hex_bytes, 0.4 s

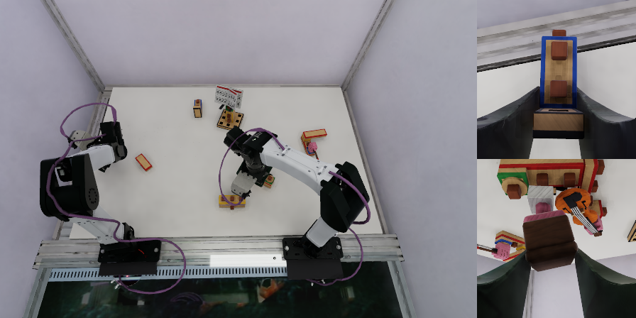R 96 797 423, 12 97 20, -87 0 50, 42. L -523 869 468, -85 50 17, 20 1 98, 31. Camera 928, 2 88 48, 100 -2 0

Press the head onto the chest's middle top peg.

8037FF8058128067FAFFF800800800800800800FFF
